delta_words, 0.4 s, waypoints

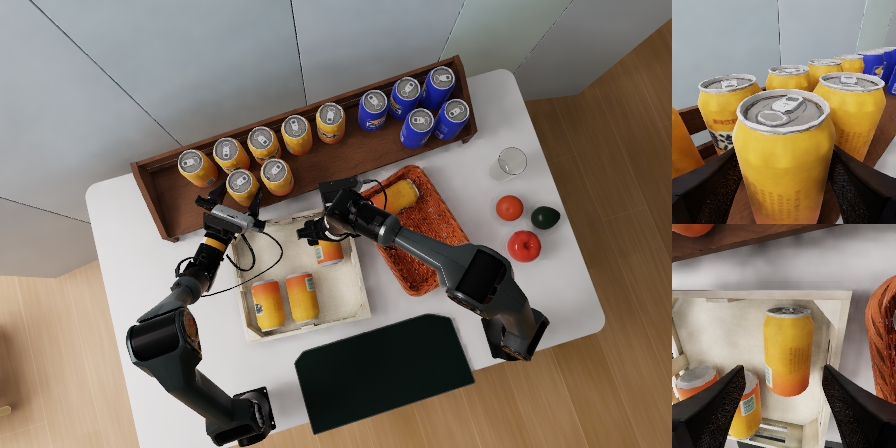R -16 1042 138, -19 98 -5, 96 20 21, 71. L -208 1020 242, 36 20 91, 93 1 -36, 66. Camera 1152, 0 99 15, 100 0 0

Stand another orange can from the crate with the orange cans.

R right 0 close 1 L up 5 tipaway 1 tipright 1 close 41
